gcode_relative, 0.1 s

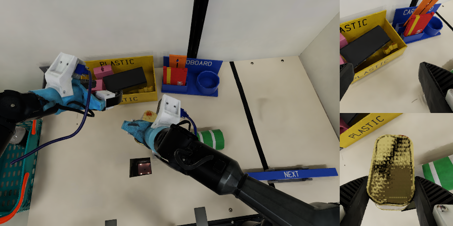R 308 -10 165, 45 24 -86, -32 -86 -40, 51. L 429 96 216, 52 -54 -66, -57 -80 20, 81. Camera 114 -36 706, 41 -7 -91, -13 -99 2

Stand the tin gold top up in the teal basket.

T1 G91 G1 X-7.9 Y-4.6 Z3.6 A2.8 B2.6 C-1.5 S11.0
T2 G91 G1 X-13.6 Y-2.8 Z5.9 A-4.4 B4.0 C2.9 S81.9
